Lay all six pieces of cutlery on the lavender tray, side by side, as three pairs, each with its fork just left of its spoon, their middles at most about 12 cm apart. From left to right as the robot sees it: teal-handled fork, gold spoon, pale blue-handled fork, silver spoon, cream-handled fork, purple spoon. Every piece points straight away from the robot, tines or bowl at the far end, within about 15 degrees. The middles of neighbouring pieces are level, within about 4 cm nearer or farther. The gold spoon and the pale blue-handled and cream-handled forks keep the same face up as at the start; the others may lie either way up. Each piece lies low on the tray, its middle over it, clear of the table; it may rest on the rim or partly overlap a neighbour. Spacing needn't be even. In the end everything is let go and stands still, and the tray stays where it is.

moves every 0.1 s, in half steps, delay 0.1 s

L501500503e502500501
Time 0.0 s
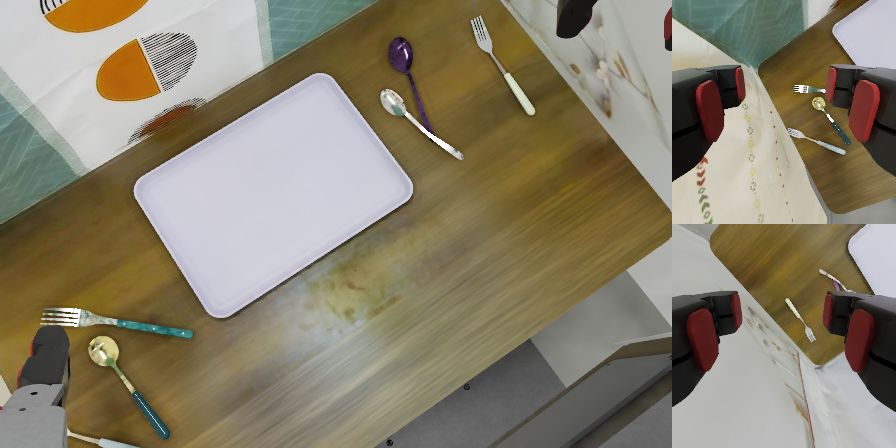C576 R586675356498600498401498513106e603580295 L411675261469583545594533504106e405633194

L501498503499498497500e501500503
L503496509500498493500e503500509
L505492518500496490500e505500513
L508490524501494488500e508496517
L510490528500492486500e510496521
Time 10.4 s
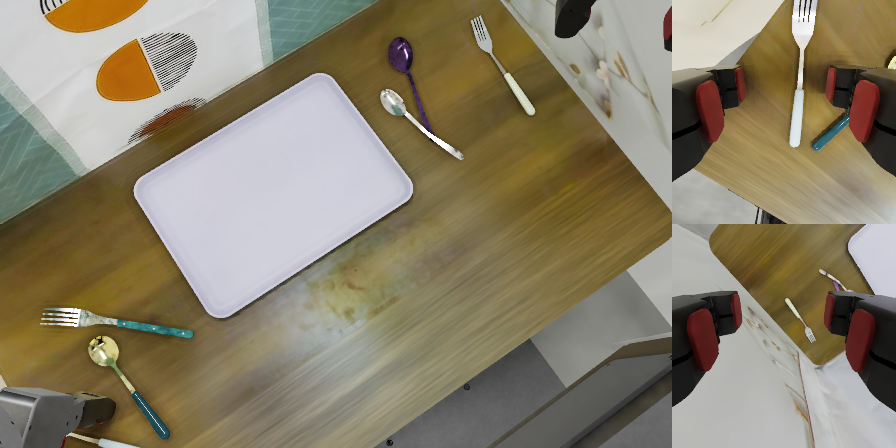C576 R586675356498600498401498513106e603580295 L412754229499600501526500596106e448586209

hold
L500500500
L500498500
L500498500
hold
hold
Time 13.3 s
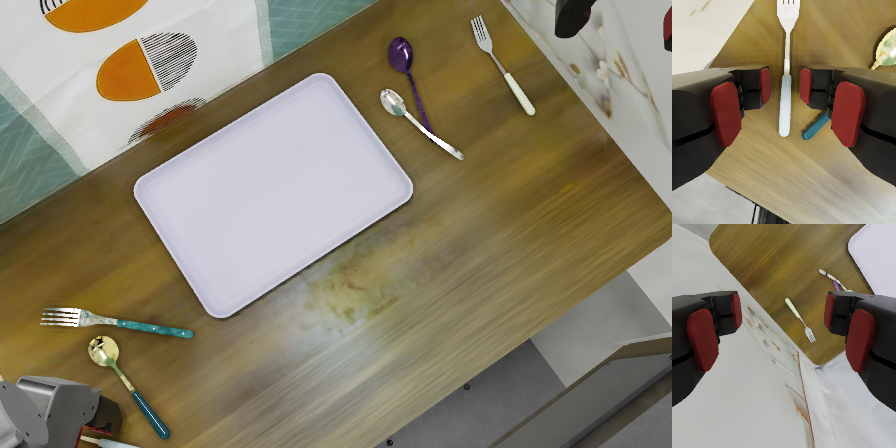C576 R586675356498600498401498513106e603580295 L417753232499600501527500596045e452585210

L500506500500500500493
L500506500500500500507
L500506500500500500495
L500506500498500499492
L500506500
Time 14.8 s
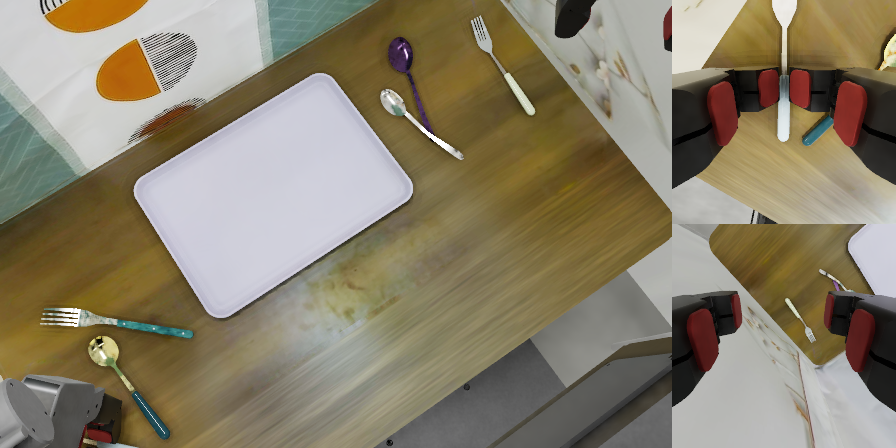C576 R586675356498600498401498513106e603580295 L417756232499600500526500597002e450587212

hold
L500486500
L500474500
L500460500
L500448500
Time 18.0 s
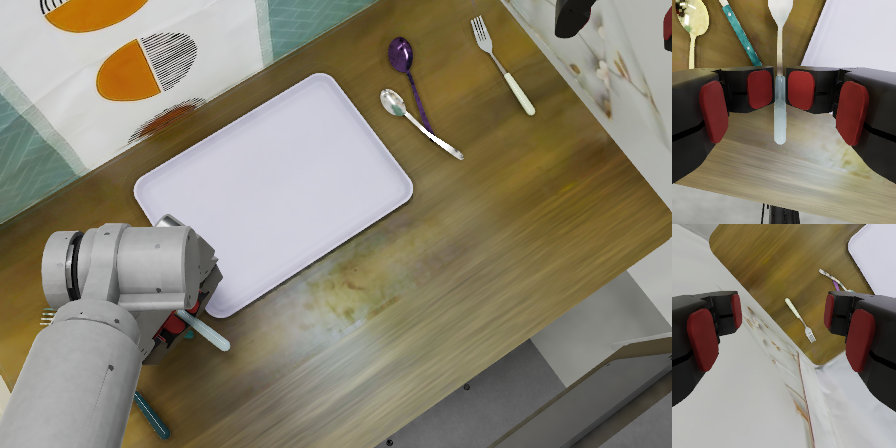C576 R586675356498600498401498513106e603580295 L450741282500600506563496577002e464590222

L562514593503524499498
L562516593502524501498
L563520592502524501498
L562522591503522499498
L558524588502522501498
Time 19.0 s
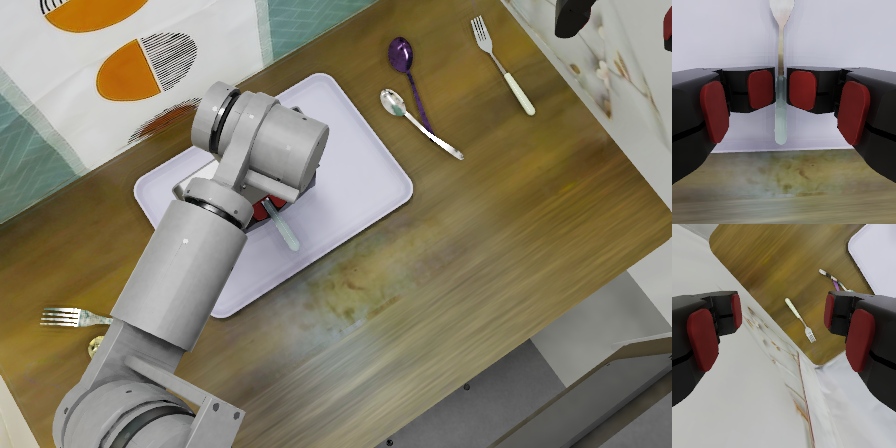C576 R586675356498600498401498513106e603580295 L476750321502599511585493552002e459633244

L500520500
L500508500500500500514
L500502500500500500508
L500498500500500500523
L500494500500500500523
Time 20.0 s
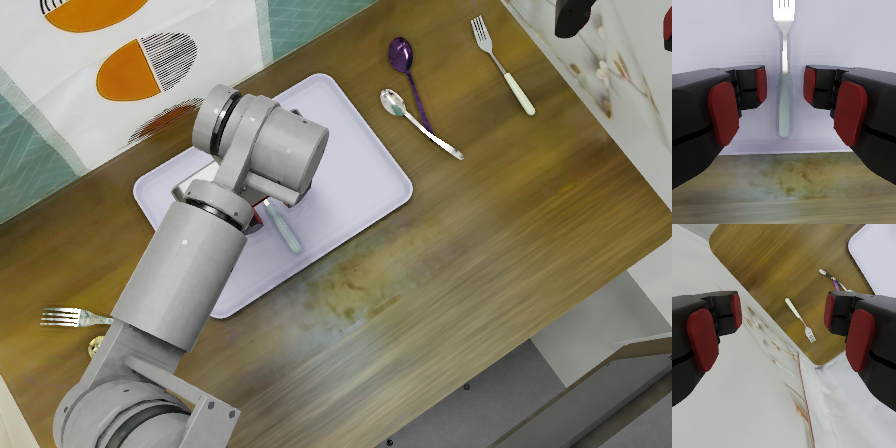C576 R586675356498600498401498513106e603580295 L476750321501599510585493552054e459634244

L500456500500500500531
L500464500500500500532
L500472500500502500524
L500486500500502500508
hold
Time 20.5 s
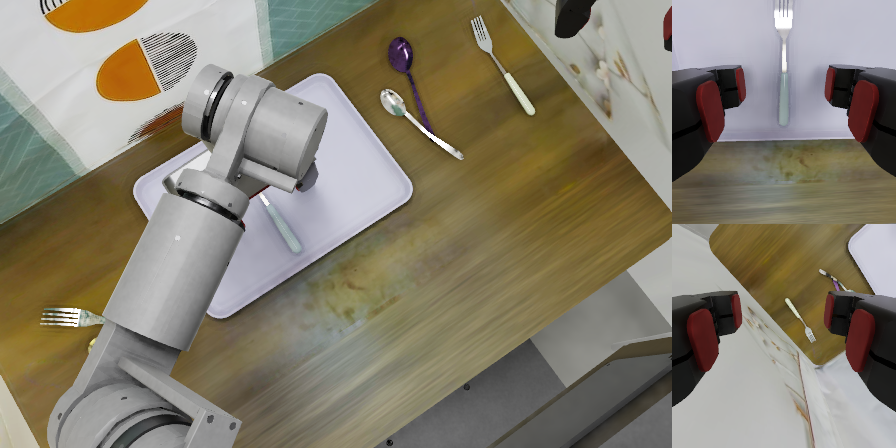C576 R586675356498600498401498513106e603580295 L476741321502599510585493552106e459630243

hold
hold
Le499506502
L494500498501504503500e496498499
L483498496501508506500e492482494
L477498491501512506500e488470489
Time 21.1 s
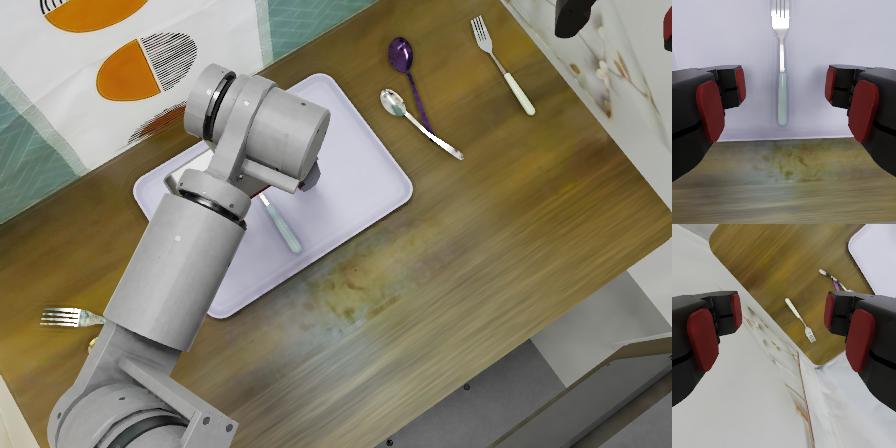C576 R586675356498600498401498513106e603580295 L476741321501599511586494550106e459629243

L467500485501514506500e482458483
L457504471498514506500e480450479
L447506457497514508500e481446475
L437510443495510507500e478438468
L428512429494506505500e480436465
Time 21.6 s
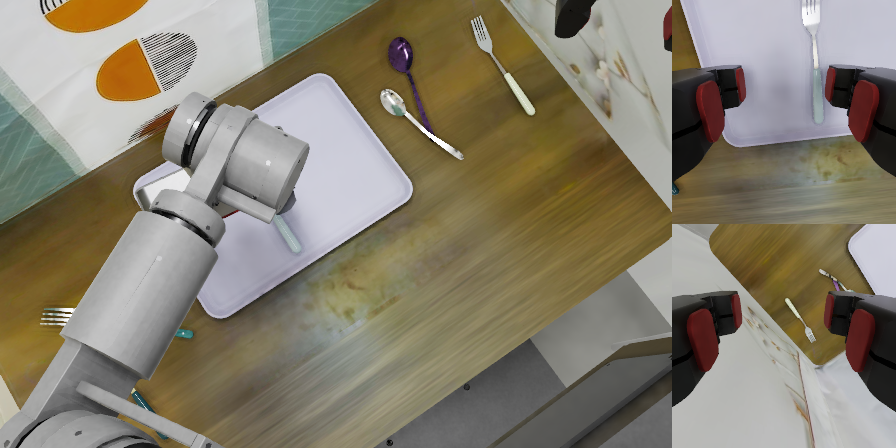C576 R586675356498600498401498513106e603580295 L464742313496599509592500539106e454617237

L422512413493502503500e482434459
L422512405493496500500e484436455
L419510392493490500500e488436451
L425506386494486498500e490438447
L434502384495482497500e491442446
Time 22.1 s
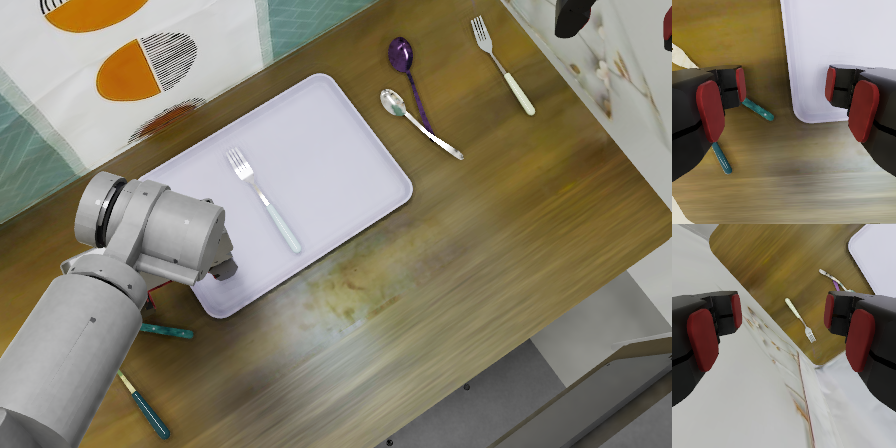C576 R586675356498600498401498513106e603580295 L443746286494600502591505541106e450600226

L443500388499480494500e494446445
L454500394501478496500e496452446
L463498405501478496500e497460452
L473498419501480496500e499468458
L482498437502482497500e499474466
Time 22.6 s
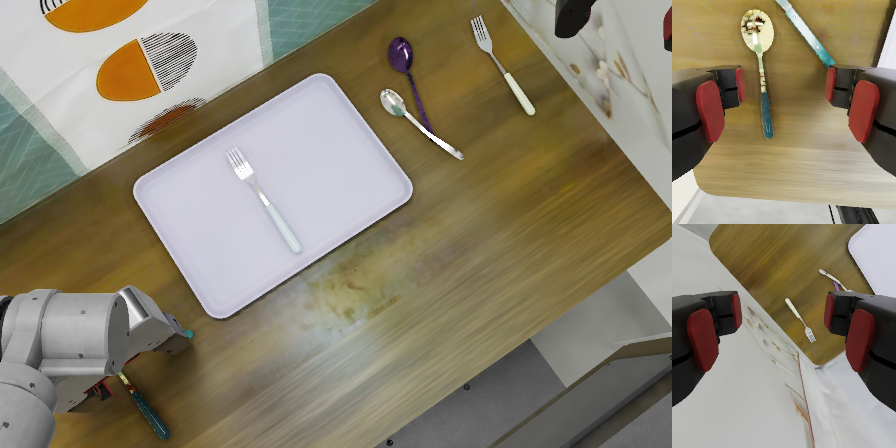C576 R586675356498600498401498513106e603580295 L429746258498600499581502558106e449587213

L490500454502486497500e501482474
L496500473501494498500e500490486
L501500491e500496493
hold
hold
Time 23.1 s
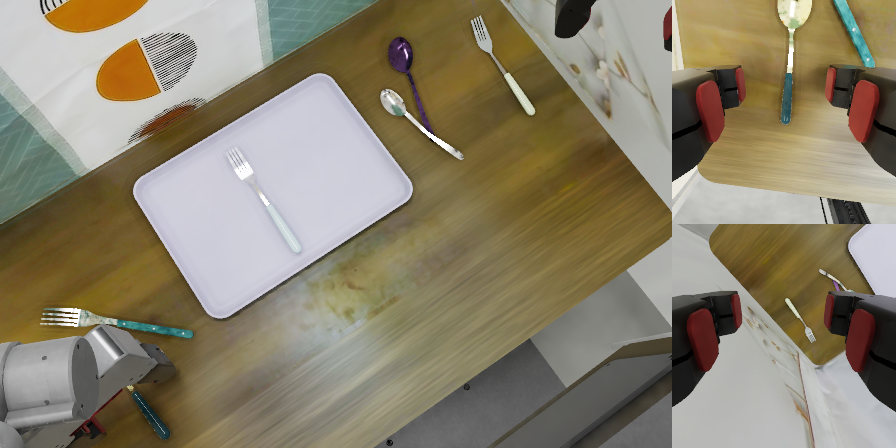C576 R586675356498600498401498513106e603580295 L427746249499600500576501565106e449584208

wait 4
L506510495501502498460
L513522492501502498460
L509520497
L504520498500502500478
L501524498500502500482
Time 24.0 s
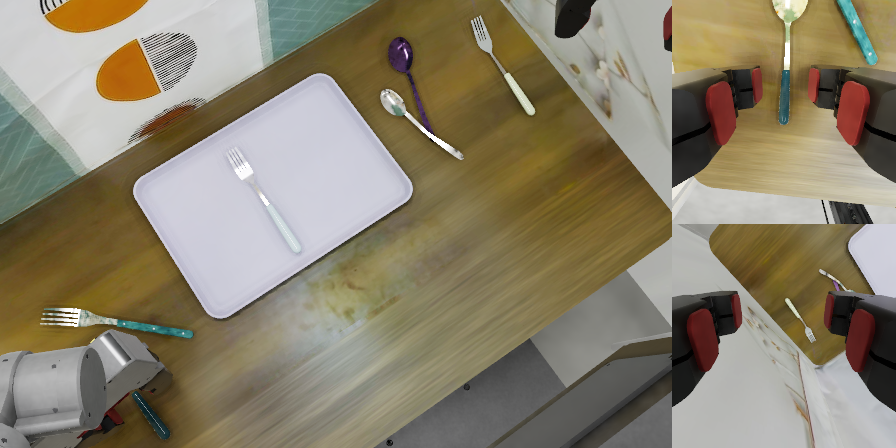C576 R586675356498600498401498513106e603580295 L429749248500600501577500564046e449585209

L500522500500500500511
L500518500500500500493
L500512500
L500508500
L501506498500500500488
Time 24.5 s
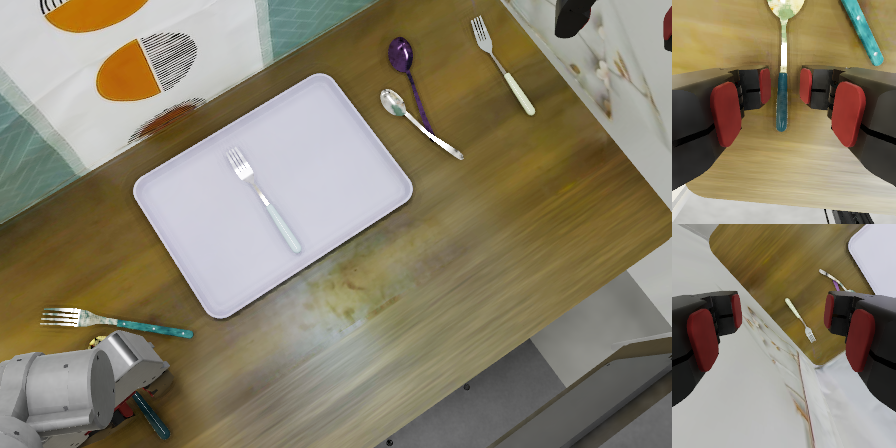C576 R586675356498600498401498513106e603580295 L429754249500600501578499563040e448587212

L500506500
L498506499500500500511
L500506500500500500491
L502506501500500500495
L500506500e488504499
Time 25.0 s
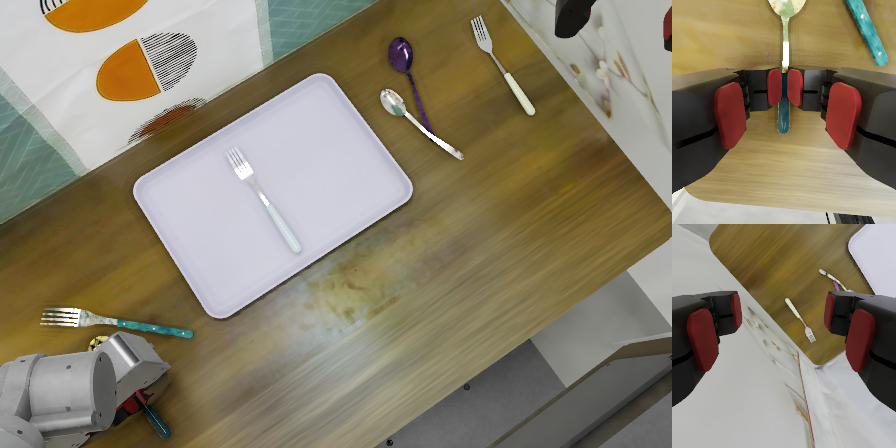C576 R586675356498600498401498513106e603580295 L429755249500600501578499563018e448588212

L500506500e487504498
L503508499498500499494e487506498
L500506500500500500495
L513516492497500498506e491510506
L506508499e492506502
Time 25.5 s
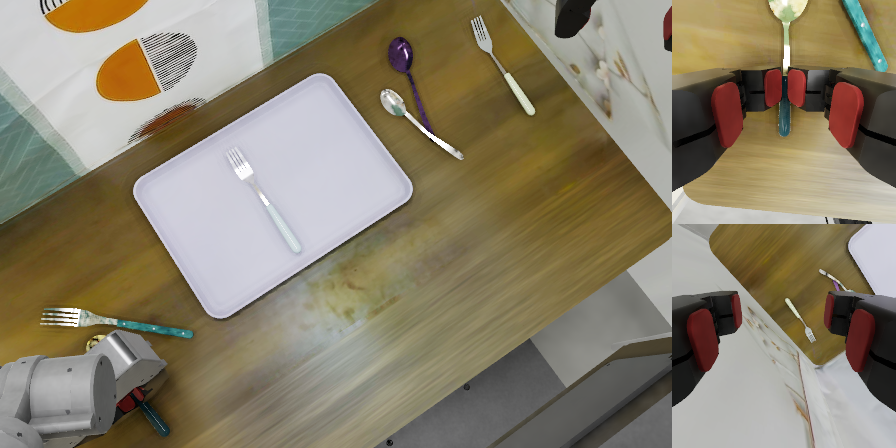C576 R586675356498600498401498513106e603580295 L427755250498600502577500563004e447588212

L504508498
L516512494499500497489e493506503
L507502497501500498494
hold
hold
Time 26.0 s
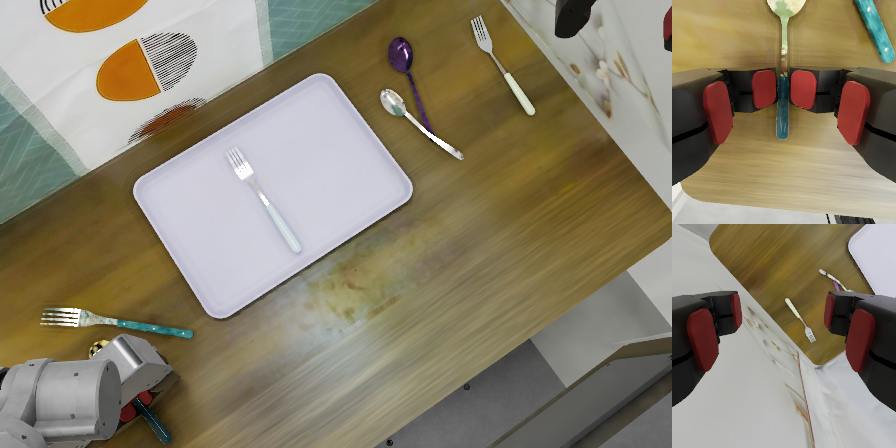C576 R586675356498600498401498513106e603580295 L429757248500600501578500563002e446588212

L500488500
L500474500
L499458502
L500448500
L499446502
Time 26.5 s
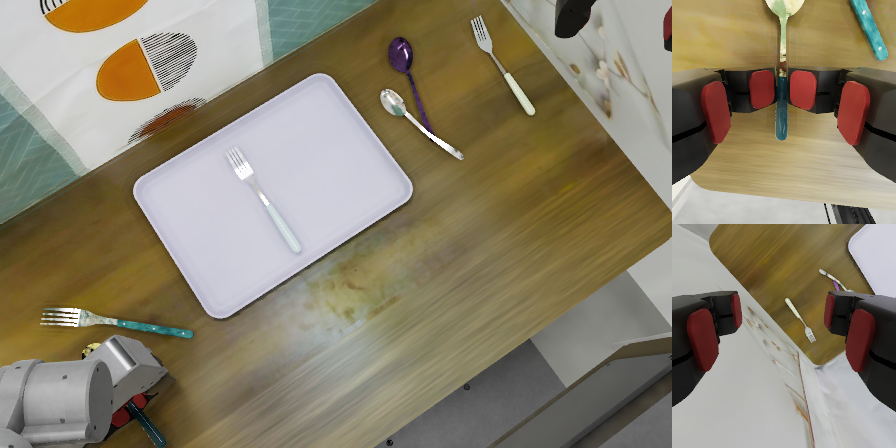C576 R586675356498600498401498513106e603580295 L429750247500600500577500563002e446585208

L499450502
L500472500
L500494500
hold
L502504501
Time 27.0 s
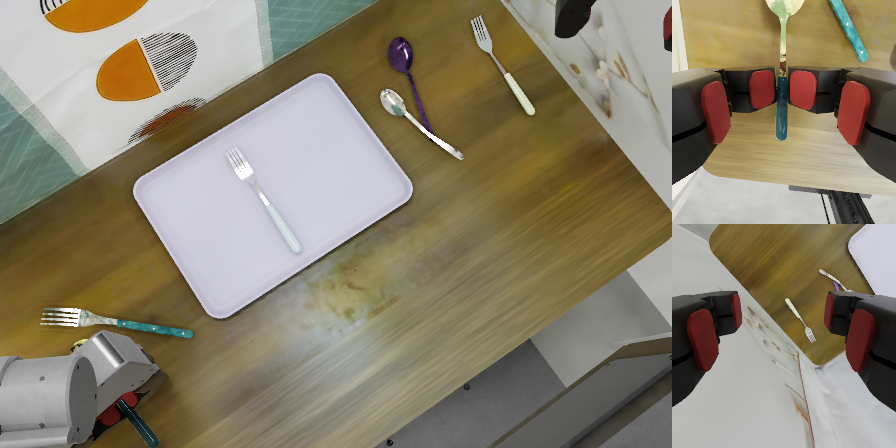C576 R586675356498600498401498513106e603580295 L428743248499600501577500564002e448581203

L500500500
L500500500
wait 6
L509494518
L520490535500502500498
L537490566501506498498
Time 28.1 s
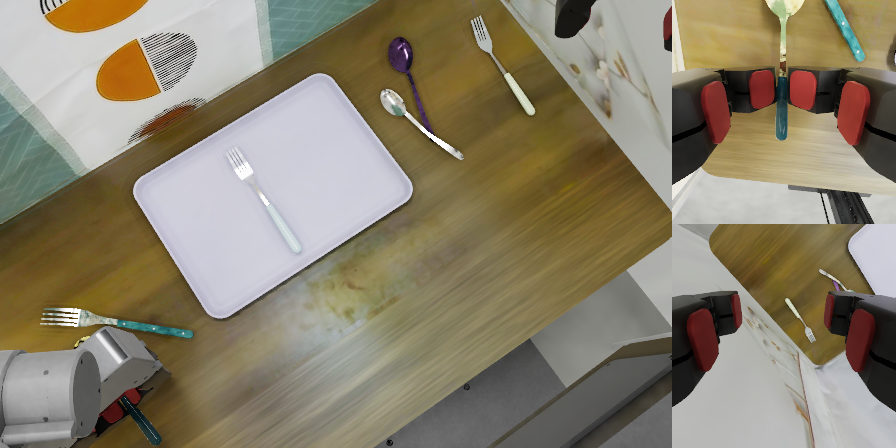C576 R586675356498600498401498513106e603580295 L430742250500600501578500563002e448582205

L550490587501508498498
L558496600500508500498
L561500599498508499498
L562506601499508497498e499554562
L559512601499508497498e493564560
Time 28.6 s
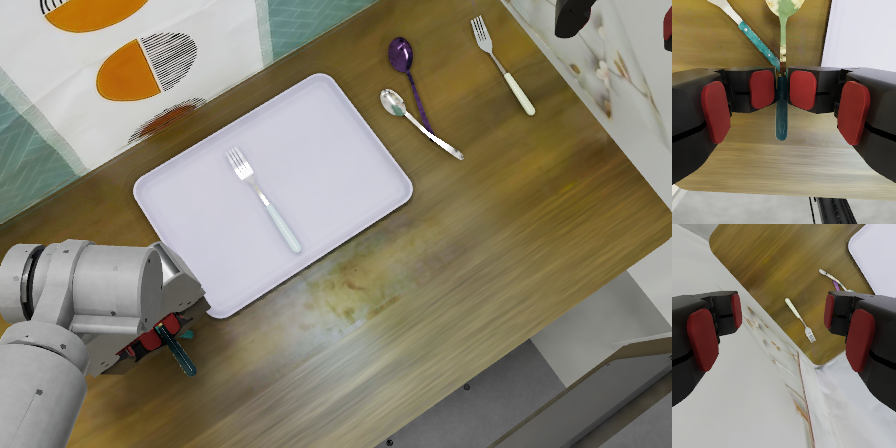C576 R586675356498600498401498513106e603580295 L443740275501600502582498557002e453590218

L557518602500508500498
L556522599500508500498
L561528599498508499498e512606571
L561534599498508499498e518632573
L544532571498506499498
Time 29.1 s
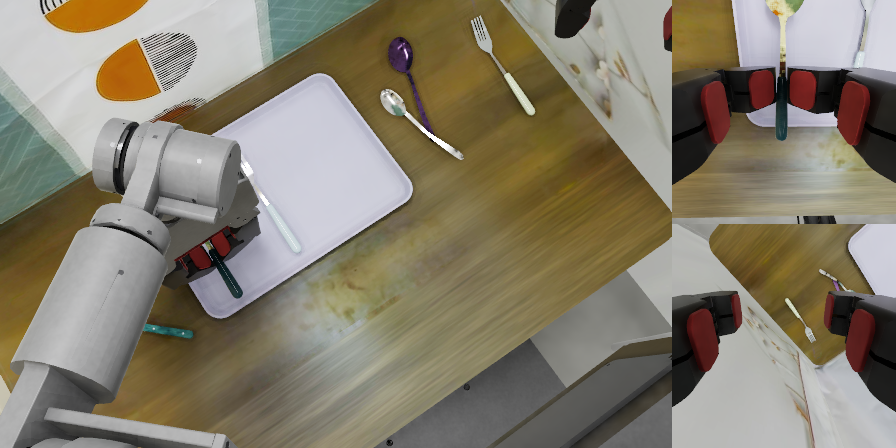C576 R586675356498600498401498513106e603580295 L459745304502600503586497551002e455612235

L533530544
L512532518
L497536501
L498528499
L500520500
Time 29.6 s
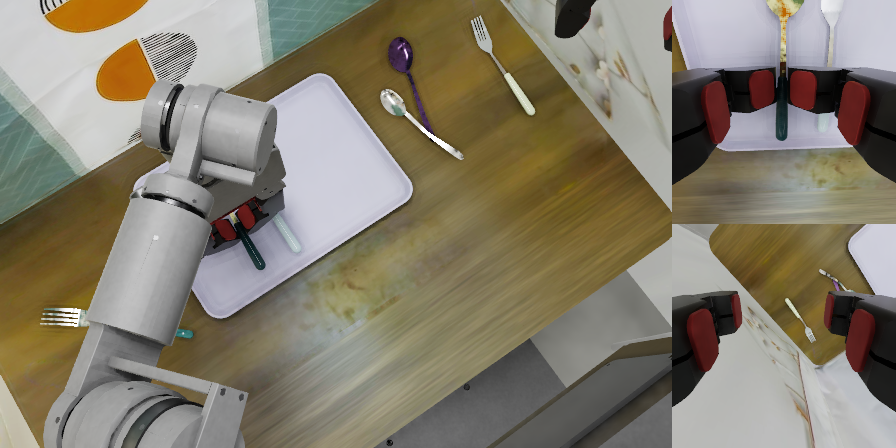C576 R586675356498600498401498513106e603580295 L465752313502600502587497549002e457634243

L498508499500502500514
L500500500500502500508e487504498
L500498500500500500523e489502498
L498496499500500500523
L500492500500500500519
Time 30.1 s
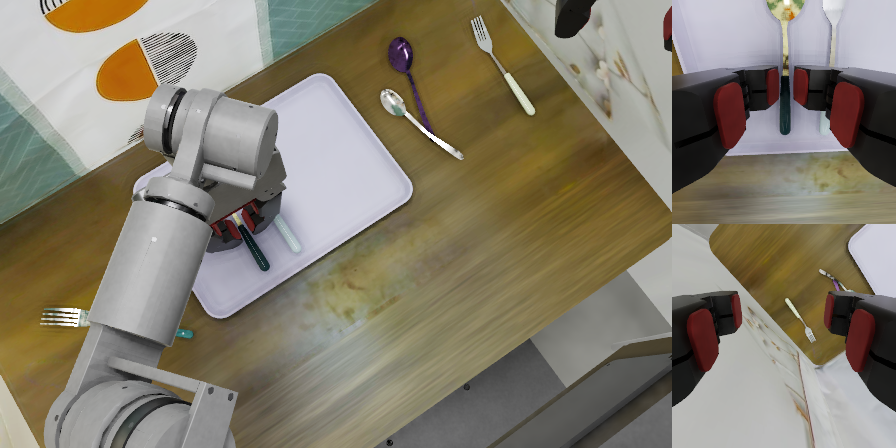C576 R586675356498600498401498513106e603580295 L465754313503600502588497548020e456636243

L500488500500500500529
L500478500500500500516
L500468500500498500521
L500460500500500500526
L500456500500500500531
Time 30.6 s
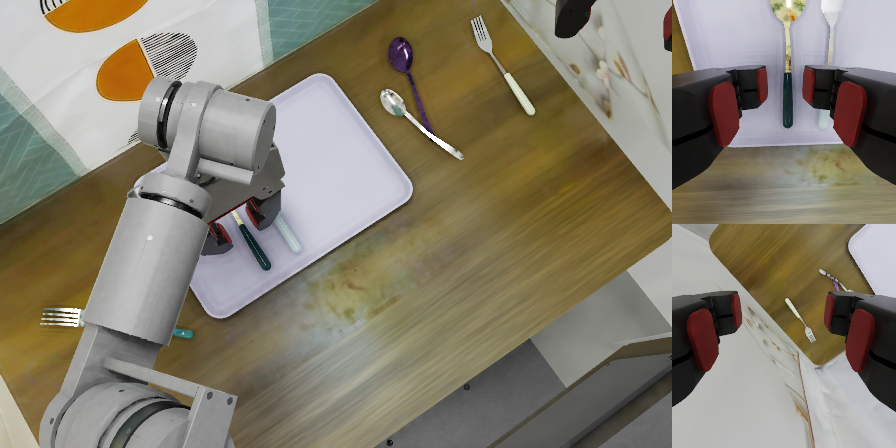C576 R586675356498600498401498513106e603580295 L465749312502600502587497549064e457633243

L498464499500500500533
L500472500500500500524
L500486500500500500508
hold
hold
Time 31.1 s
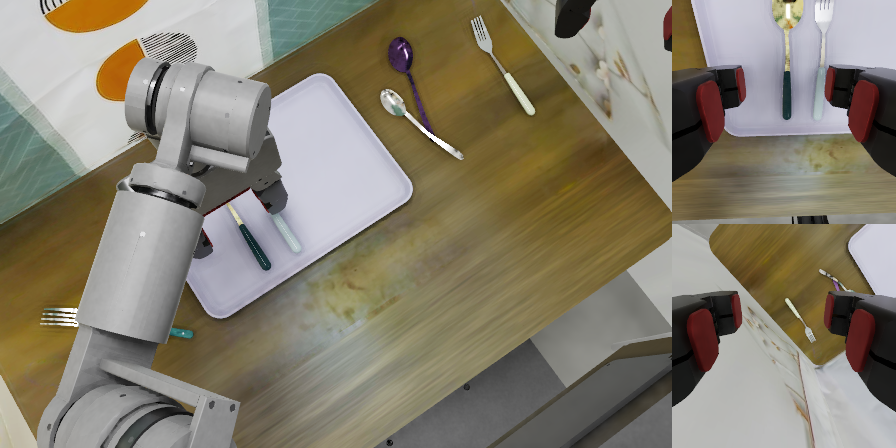C576 R586675356498600498401498513106e603580295 L464742313502600502587497549106e457630243

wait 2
L494500498502498501500e495490497
L476498496501492503500e484478492
L451496493501482506500e480470486
L430502482503472507500e467454477
L414504466501462506500e458440466
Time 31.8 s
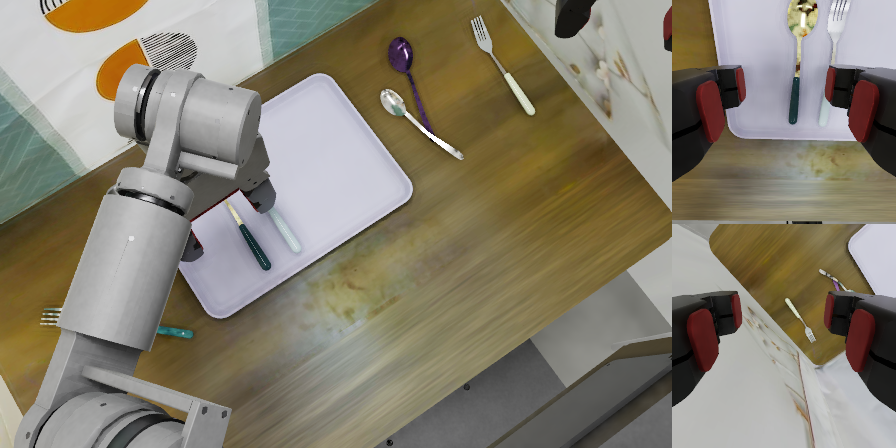C576 R586675356498600498401498513106e603580295 L458742311500600503583498556106e454625240

L401504450499454504500e461438461
L399506431501448503500e461432454
L402510416500444500500e460430446
L412510409499440497500e466440447
L429510408501442496500e472446449
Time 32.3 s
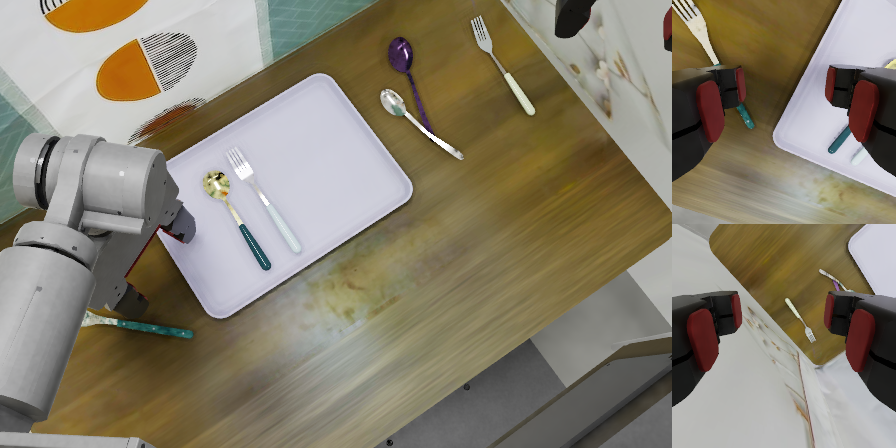C576 R586675356498600498401498513106e603580295 L433744294496600501549501587106e444609229

L447508415501450496500e477454453
L463506436501460496500e483468464
L480504462499476497500e490482479
L493500486501490498500e496494492
hold
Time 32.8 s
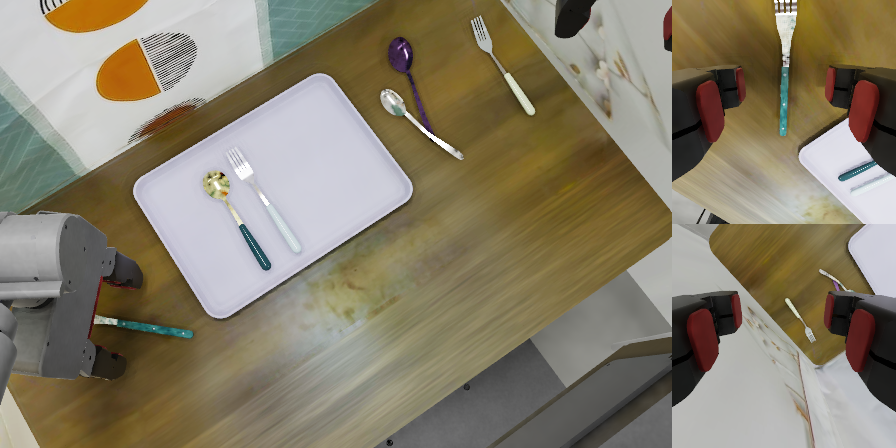C576 R586675356498600498401498513106e603580295 L422746276499600500516500599106e439600220

hold
hold
hold
L498512496499500502460
L497524493499502502460
L497518498500502500505
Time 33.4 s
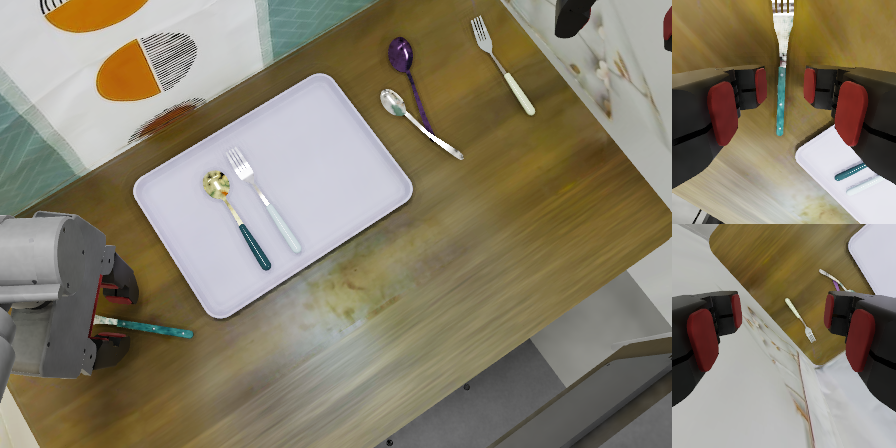C576 R586675356498600498401498513106e603580295 L422747277499600501516499599062e439600220

L499520497500500500485
L500526500500500500490
L500518500500500500514e487514501
L500510500500500500492e485510497
L498514499
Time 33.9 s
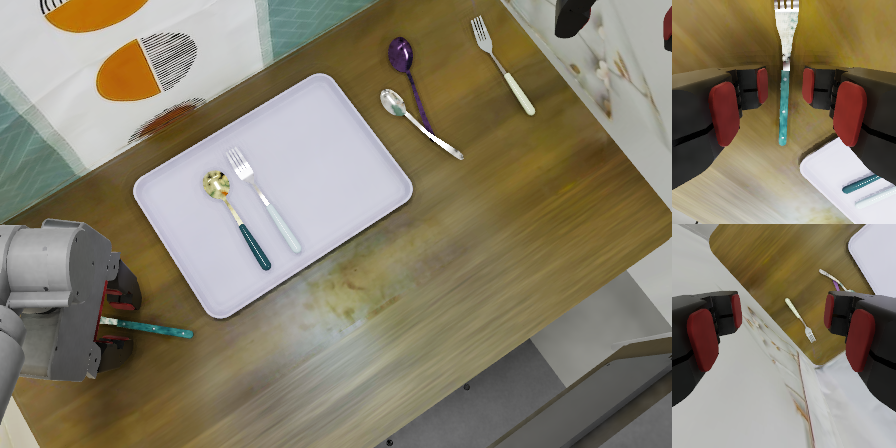C576 R586675356498600498401498513106e603580295 L421753276499600500516500599040e438603221

L497510501500500500506
L500508500500500500490
L500506500500500500496
L500504500
L500504500500500500492
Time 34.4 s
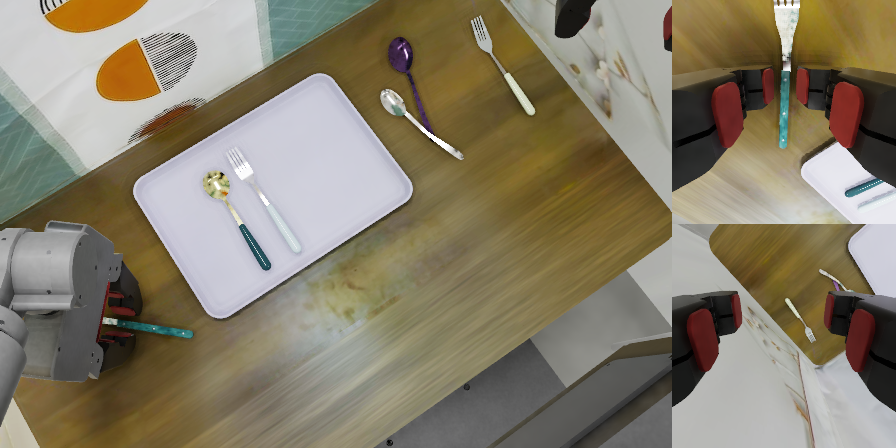C576 R586675356498600498401498513106e603580295 L422755276499600500517500599037e437604221

L500506500500500500494
L500506500
L500506500
L499504502500500500488e488506497
L500504500500500500487e488506497
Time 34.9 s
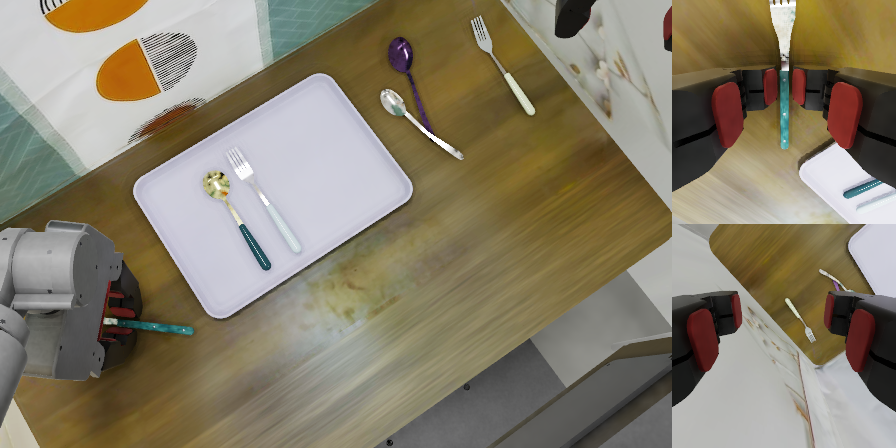C576 R586675356498600498401498513106e603580295 L422755277499600501516500599019e436605221

L501506498500500500496
L500504500
L500504500
hold
L500502500500500500495
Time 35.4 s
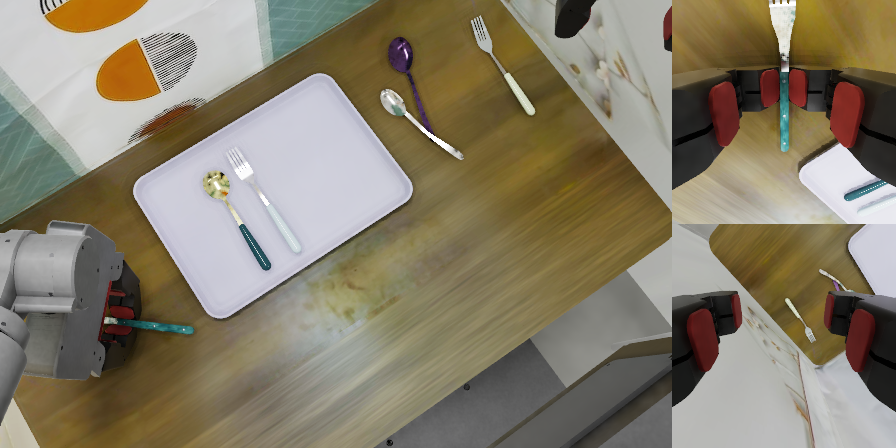C576 R586675356498600498401498513106e603580295 L422756277499600501516499599004e435606221

hold
hold
hold
L501488498
L500476500
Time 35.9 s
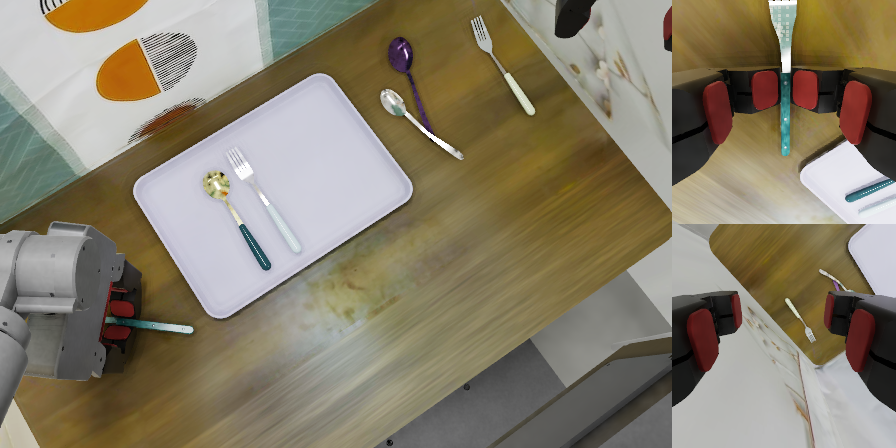C576 R586675356498600498401498513106e603580295 L422757276499600500517500599002e435605221

L500458500
L500448500
L501446503
L499450502
L500470500
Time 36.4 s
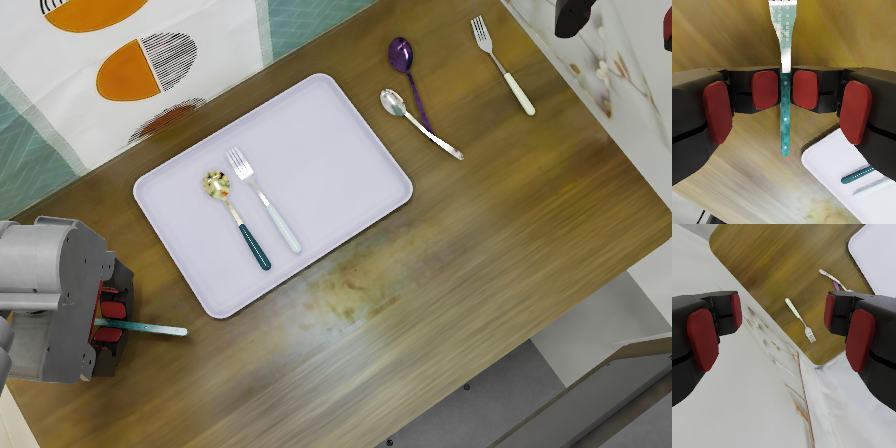C576 R586675356498600498401498513106e603580295 L422746275499600499516501599002e436601218

L500492500
L500504500
L500504500
L500500500
L500500500
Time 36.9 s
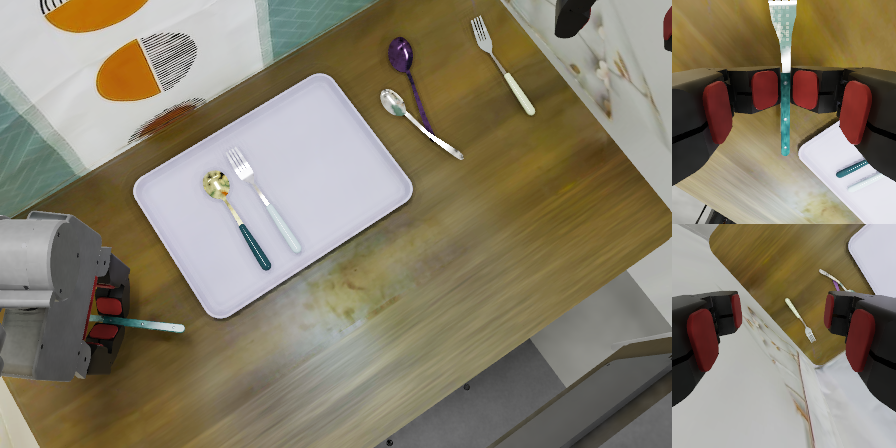C576 R586675356498600498401498513106e603580295 L421744276499600500516500599002e437600218

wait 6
L510494510500508500498
L521486522500516500498
L539486539500532500498
L552486552500542500498
L559496559500548500498
L560502561500550500498
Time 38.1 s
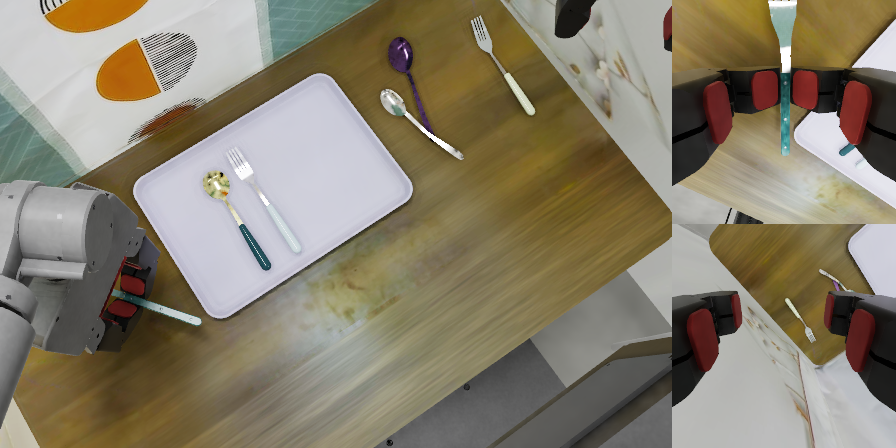C576 R586675356498600498401498513106e603580295 L430741285499600500541500591002e439603222

L563512560498550499498
Re490506500 L563518560498550499498e518564548
Re488508499 L560526561500548500498e521572548
L562536559500550500498
L549536545500538500498
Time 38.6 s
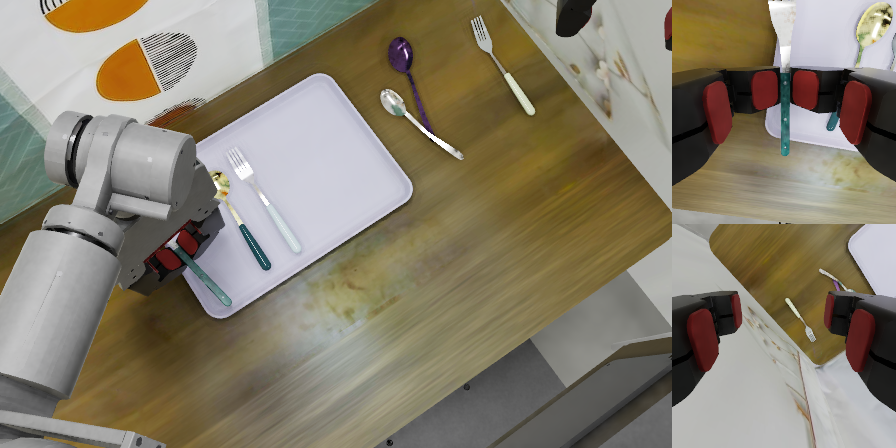C576 R586675356497600498401498513106e603581295 L447745302499600501578500563002e445617234

L536532529499526502498
L515530513499512502498
L504532501e489536505
L499526497e480532501
L497520501
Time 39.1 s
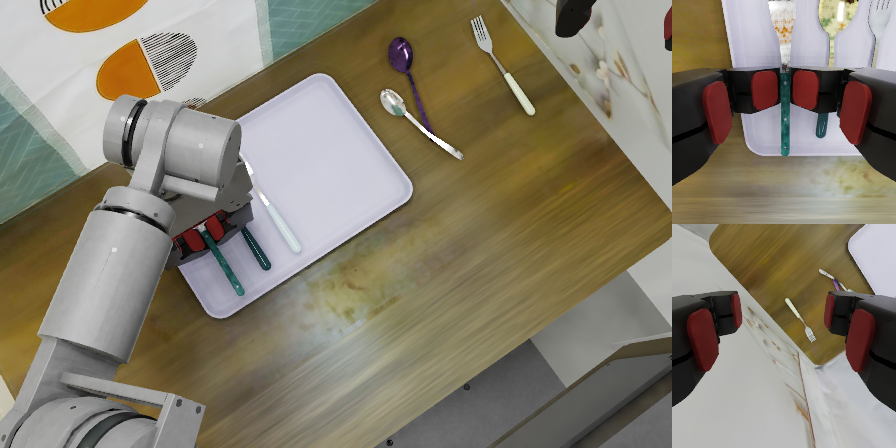C576 R586675356497600498401498513106e602581295 L453752308499600501587501550002e450629240

L500510500500500500514
L498502499498500499508
R497518505500496500500 L500498500500500500523
R493536510500490500500 L500496500500500500523
R488566521501482498500 L500492500500500500519e494504498
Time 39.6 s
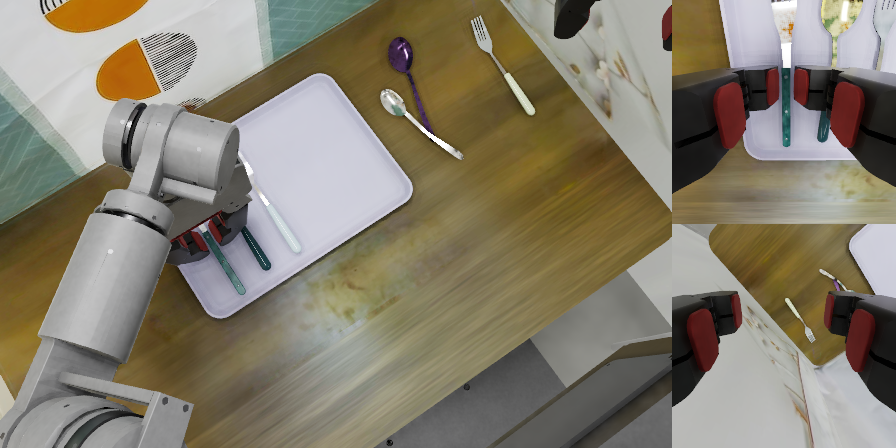C576 R586677356497600498401498511106e601582296 L452754308499600501587501550020e449631240

R484588528503478499500 L500490500500500500528e492502497
R481602531502474501500 L500478500500500500516
R480606533500472500500 L500468500500500500522
R480608533501472498500 L499460502500500500527
R480608533503472499500 L500456500500500500531
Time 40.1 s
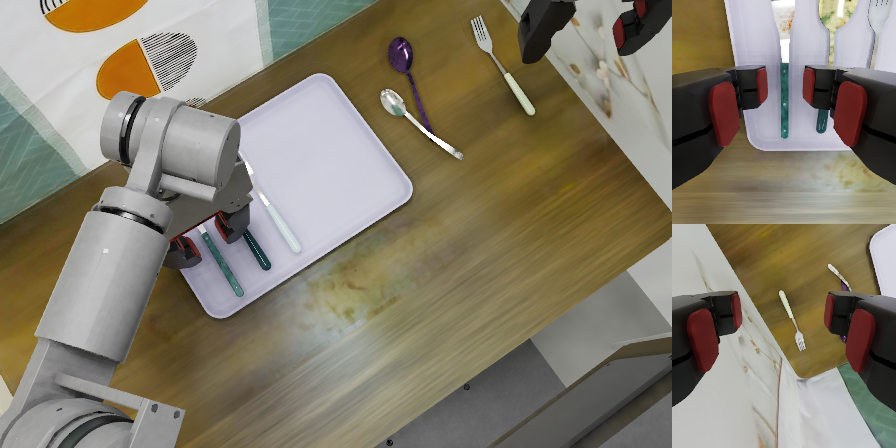C576 R581701364498600498401498488106e595588300 L453749307499600500587501549064e448630240

R480606533503474499500 L501464498500500500523
R480608533501474498500 L501472498500500500516
R481606531501472498500e485540548 L485482487500498500513
R480608533500472500500e486544549 L472486474500498500507
R484594530500476500500 L451478452500496500500
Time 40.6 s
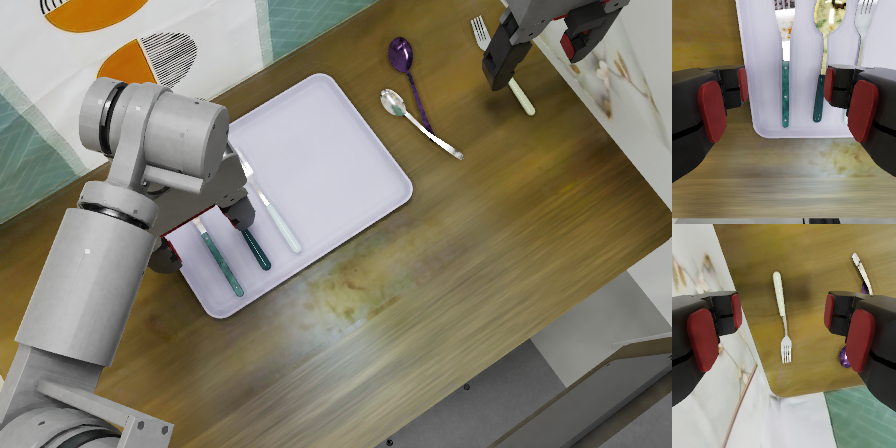C576 R576730372500600500407499463106e589598309 L452741306500600500587500550105e446624237

R488582525503480499500 L430472435500494500500
R492560516501486498500 L419466428501492498500
R493540510500490500500 L419466423502494501500
R497520505 L428470432502494501500e452446428
R499504502 L439474444501494498500e466460440
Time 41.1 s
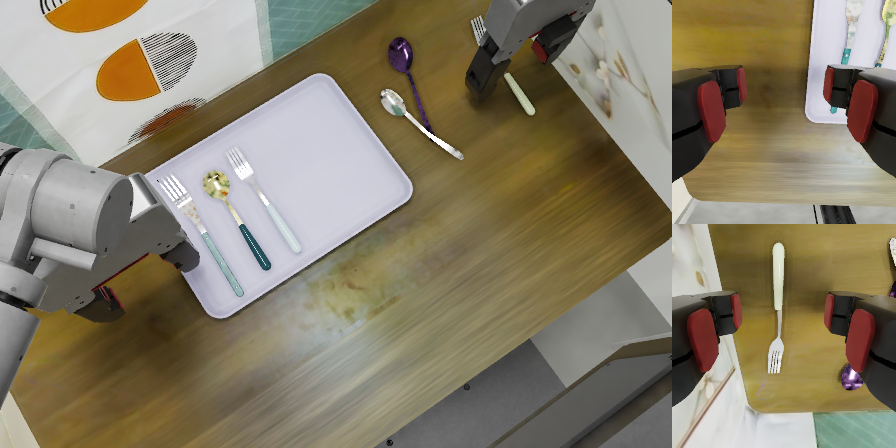C576 R573746377500600501414500449106e586607316 L433734287499600500584501554106e429612221

L457480461
L470488473
L486494485
L498498496
hold
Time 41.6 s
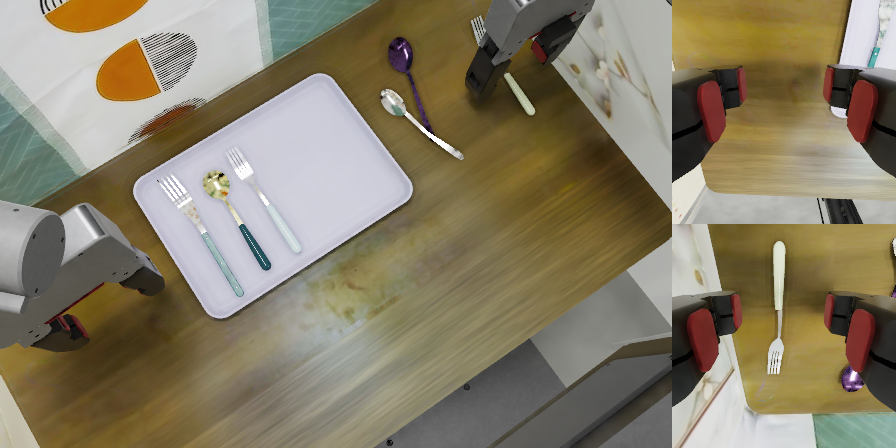C576 R573746377500600501414500449106e586607317 L424731279500600500583500556106e423607212

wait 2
R499504502
R499508502
R498510503
R498510503
R496508502
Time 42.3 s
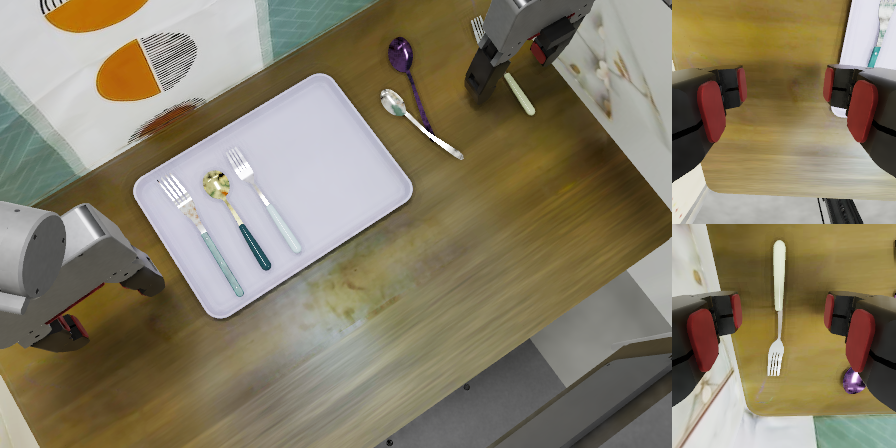C576 R573748378500600501414500449106e586608317 L424731279500600500583500556106e423606212

R497506501
R497508501
R499508502
R499508502
R497508501
